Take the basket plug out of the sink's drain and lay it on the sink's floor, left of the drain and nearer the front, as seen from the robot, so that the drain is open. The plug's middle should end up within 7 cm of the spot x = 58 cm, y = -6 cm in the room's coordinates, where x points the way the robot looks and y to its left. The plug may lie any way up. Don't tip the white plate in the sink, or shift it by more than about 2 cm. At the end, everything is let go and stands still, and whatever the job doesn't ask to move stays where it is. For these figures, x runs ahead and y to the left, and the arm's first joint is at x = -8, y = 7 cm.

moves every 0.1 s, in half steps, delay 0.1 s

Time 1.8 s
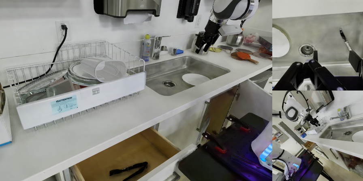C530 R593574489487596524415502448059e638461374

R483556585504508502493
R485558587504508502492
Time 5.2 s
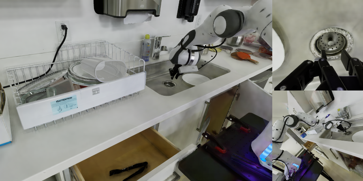C530 R582647554490594533405501469033e606524438

R491514517
R493508514
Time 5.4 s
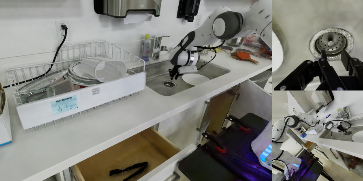C530 R581649554490594533405501469033e606526438

R495504512
R495500510
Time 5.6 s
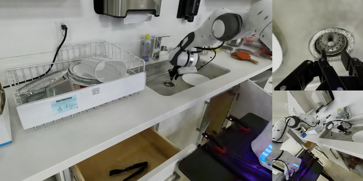C530 R581650555490594533405501469033e606527439

R494498508
R494496506
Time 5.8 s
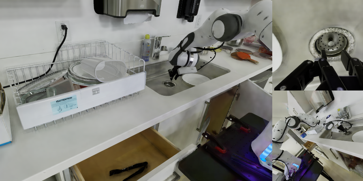C530 R581650555490594533405501469033e606528439

R496496506
R496498504
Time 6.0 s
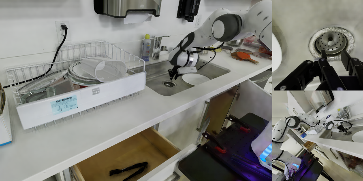C530 R581650556490594533405500469033e606528439

R498500504
hold
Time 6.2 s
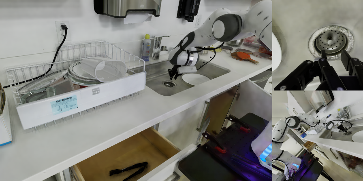C530 R581649556489594532405500470033e606528439

hold
hold
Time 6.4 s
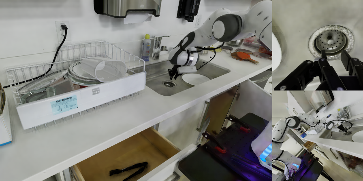C530 R581649556489594532405499470033e606528439

hold
R496514506
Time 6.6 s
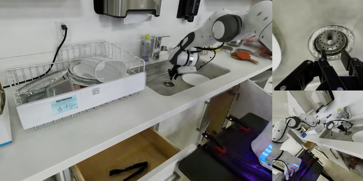C530 R580650556489594532405499470033e606528439

R493528512
R491542519
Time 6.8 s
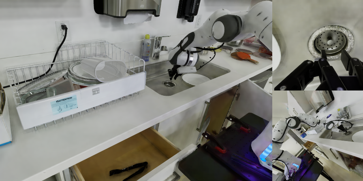C530 R580650556489594532405499470033e606529439

R491552523
R491554525
